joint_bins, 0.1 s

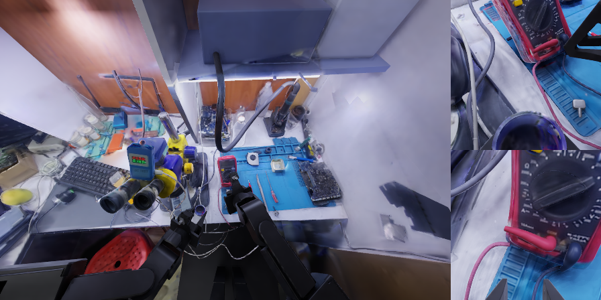R joints 17 3 33 -101 0 -6 44, 369 8 75, 55 36 -76, 44 -89 -11, 21. L joints -5 -43 -83 113 28 53 5, 285 115 109, 78 -39 -49, -45 -89 -1, 36. Torso joints 0. Base. Camera 219 22 654, 51 2 -86, 3 -100 0

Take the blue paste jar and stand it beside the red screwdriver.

127 130 120 128 121 148 134 57 128 128 128 128 128 128 128 75 128 128 128 128
